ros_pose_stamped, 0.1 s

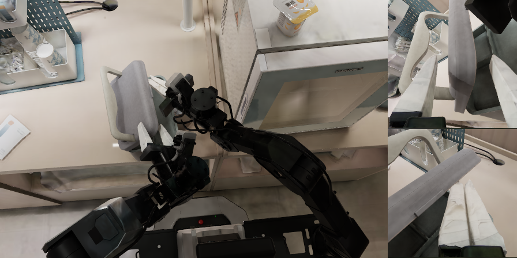R 453 120 234, 69 71 -12, 72 -69 1, 0. L 317 129 236, 93 31 -18, 10 -71 -70, 58. Camera 41 51 1018, 32 -3 -95, -10 -99 0
right_pose: {position: {x: 0.4526, y: 0.1200, z: 0.2339}, orientation: {x: -0.688, y: -0.295, z: -0.611, w: 0.256}}
right_gripper: {position: 0.0000}
left_pose: {position: {x: 0.3170, y: 0.1290, z: 0.2363}, orientation: {x: -0.748, y: 0.181, z: -0.542, w: 0.338}}
left_gripper: {position: 0.0582}

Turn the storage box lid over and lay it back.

left_pose: {position: {x: 0.3169, y: 0.1311, z: 0.2316}, orientation: {x: -0.749, y: 0.187, z: -0.535, w: 0.344}}
left_gripper: {position: 0.0578}
